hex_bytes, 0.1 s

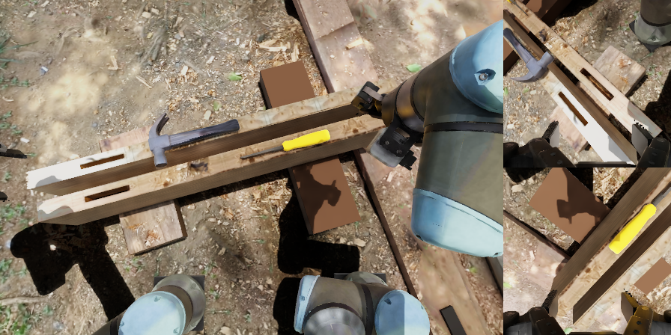R 236 495 209, 9 96 26, -82 -7 56, 72. L -429 499 109, 41 90 13, -44 32 -84, 80. Camera 858, 0 97 24, 100 0 0

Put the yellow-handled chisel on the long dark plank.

87F8778508318498C442B7628C17E48518B66A926F
